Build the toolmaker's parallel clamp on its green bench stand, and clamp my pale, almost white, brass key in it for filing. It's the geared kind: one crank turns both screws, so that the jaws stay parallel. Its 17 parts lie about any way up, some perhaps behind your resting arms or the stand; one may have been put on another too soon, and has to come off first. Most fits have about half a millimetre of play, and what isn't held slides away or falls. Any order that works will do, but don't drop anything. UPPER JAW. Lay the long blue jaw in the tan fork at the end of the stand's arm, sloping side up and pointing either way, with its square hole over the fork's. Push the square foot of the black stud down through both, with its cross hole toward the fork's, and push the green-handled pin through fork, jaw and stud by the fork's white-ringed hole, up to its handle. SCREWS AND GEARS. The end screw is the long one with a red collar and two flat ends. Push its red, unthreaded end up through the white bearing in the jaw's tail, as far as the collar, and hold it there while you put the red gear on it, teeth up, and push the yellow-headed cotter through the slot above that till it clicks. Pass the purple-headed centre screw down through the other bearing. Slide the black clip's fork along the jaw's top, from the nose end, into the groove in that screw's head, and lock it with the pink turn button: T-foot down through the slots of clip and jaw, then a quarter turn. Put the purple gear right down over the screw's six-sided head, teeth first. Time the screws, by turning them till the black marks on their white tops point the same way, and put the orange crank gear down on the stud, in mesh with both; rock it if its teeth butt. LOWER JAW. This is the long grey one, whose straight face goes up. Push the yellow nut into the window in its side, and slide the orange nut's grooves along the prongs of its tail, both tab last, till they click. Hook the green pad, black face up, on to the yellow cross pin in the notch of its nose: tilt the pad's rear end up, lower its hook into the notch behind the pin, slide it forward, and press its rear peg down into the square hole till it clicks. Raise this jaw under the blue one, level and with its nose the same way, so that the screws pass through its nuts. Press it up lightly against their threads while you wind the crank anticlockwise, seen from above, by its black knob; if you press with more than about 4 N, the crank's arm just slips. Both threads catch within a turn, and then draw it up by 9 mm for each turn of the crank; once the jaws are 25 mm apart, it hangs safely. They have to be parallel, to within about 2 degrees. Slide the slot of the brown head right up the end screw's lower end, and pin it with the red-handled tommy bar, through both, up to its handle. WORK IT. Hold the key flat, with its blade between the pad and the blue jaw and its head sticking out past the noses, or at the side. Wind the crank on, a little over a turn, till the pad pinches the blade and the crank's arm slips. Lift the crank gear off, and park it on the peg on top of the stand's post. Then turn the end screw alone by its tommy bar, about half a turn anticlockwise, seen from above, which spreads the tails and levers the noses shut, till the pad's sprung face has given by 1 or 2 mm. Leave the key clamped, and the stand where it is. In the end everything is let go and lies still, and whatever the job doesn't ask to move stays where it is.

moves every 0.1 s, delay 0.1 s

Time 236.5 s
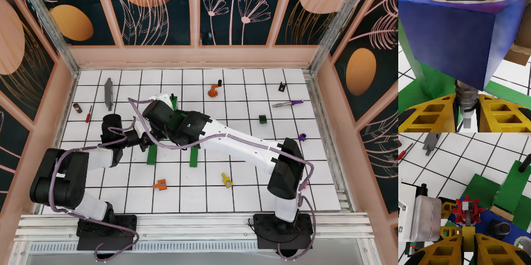C560 R471681365464567565589503546009 L473710373585528545547499412015

R492487518505502506491
R492488519505502505491
R491487520505502505491
R491487521505502504491
R490486522505502505491
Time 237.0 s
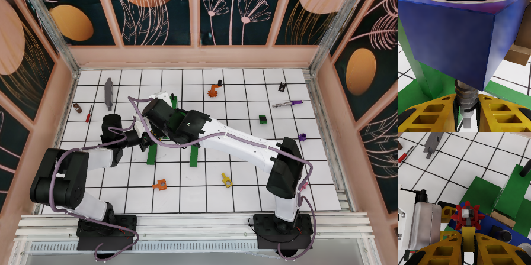C560 R470682366463566565589504546009 L473710373585528545547499412015

R492487519505502505491
R494487516505502504491
R494490511503501503491
R495492508502500502491
R495493505
R495494504501500501491
R496496502500499500491
R496498500
R497500498499498499491
R498501497498498498491
R498501497498498498491
R498501498498498498491
R498501498
R499501498
R499501498
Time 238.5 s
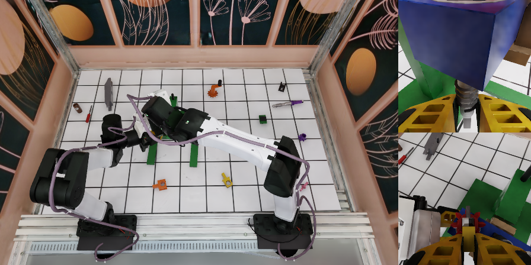C560 R470682368463566565589503546009 L473710373585528545547499412015

R499501499
hold
R499501499
R498501498
R498501499
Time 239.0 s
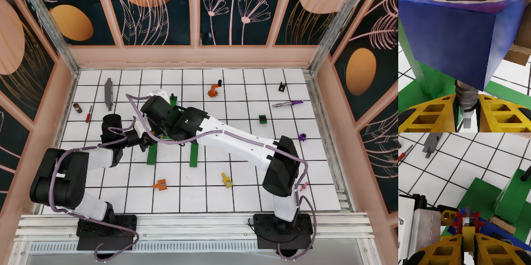C560 R470681367464567564588502547009 L473710373585528545547499412015

hold
R499501500500500500514
R499501500500500500509
R499501500500500500506
R500494502502501502500
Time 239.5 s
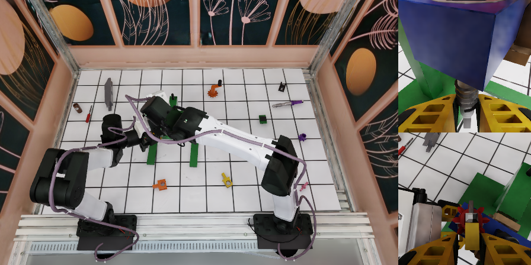C560 R470684367464570562587502549019 L473710373585528545547499412015

R500489503504501503500
R500489504504502503500
R500489504504502503500
R500489503504502503500
R500489504504502503500
R500490503503501503500
R500491502502501503500
R501493501
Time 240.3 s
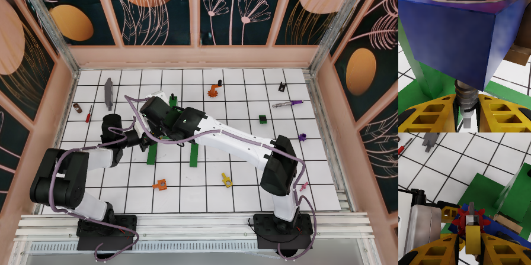C560 R469684367464569563588502548018 L473710373585528545547499412015

R502494500
R502497499
hold
R500502500
R500503500
